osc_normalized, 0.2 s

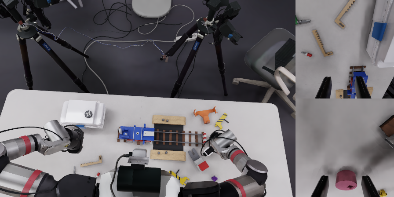R 311 -441 22, 17 -20 -97, 76 65 0, 51. L 237 332 213, 7 -11 -99, 100 -1 7, 36. Camera 46 -34 1358, 37 2 -93, 5 -100 -1

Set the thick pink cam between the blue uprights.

[0.005, -0.002, -0.016, 0.000, 0.000, 0.000, -0.05, 0.000, 0.000, 0.000, 0.000, 0.000, 0.000, 0.17]
